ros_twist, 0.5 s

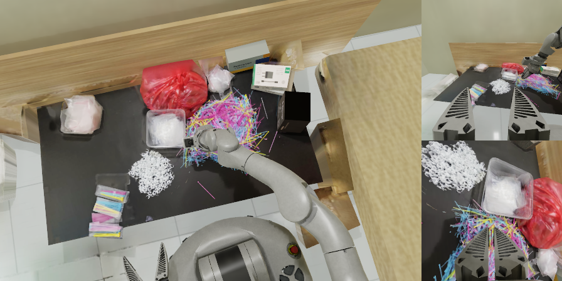R 691 -36 44, 31 16 -94, 95 -14 29, 13. L 333 264 238, 92 1 -38, 0 -100 0, 119. Camera 353 27 1416, 22 -8 -97, -33 -94 0

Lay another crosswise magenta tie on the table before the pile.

right_twist: {linear: {x: 0.001, y: -0.002, z: 0.002}, angular: {x: 0.00, y: 0.00, z: -0.02}}
right_gripper: {position: 0.000}
left_twist: {linear: {x: 0.000, y: 0.000, z: 0.000}, angular: {x: 0.00, y: 0.00, z: 0.00}}
left_gripper: {position: 0.119}
